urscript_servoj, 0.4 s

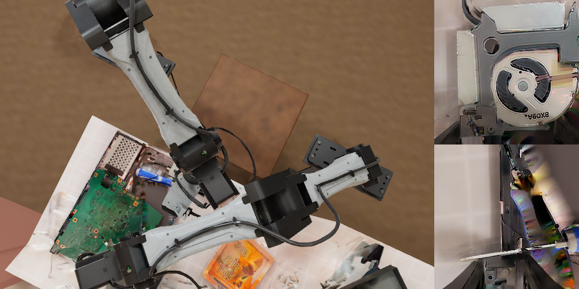R joints 61 110 71 -45 14 59, 216 -10 24, 27 -2 -96, 2 -100 2, 32. L joints -41 145 128 -58 -13 -40, 438 -25 24, 34 1 -94, 1 -100 0, 68. Camera 224 59 791, -15 -8 -99, -46 89 0
servoj([1.0565, 1.9162, 1.2445, -0.7785, 0.2486, 1.0221]) # right
rq_move(172) # right
servoj([-0.7190, 2.5283, 2.2326, -1.0131, -0.2283, -0.7024]) # left
rq_move(77) # left

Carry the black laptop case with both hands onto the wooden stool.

servoj([1.0573, 1.9151, 1.2443, -0.7758, 0.2487, 1.0223]) # right
rq_move(210) # right
servoj([-0.7160, 2.5197, 2.2169, -1.0118, -0.2323, -0.6967]) # left
rq_move(114) # left
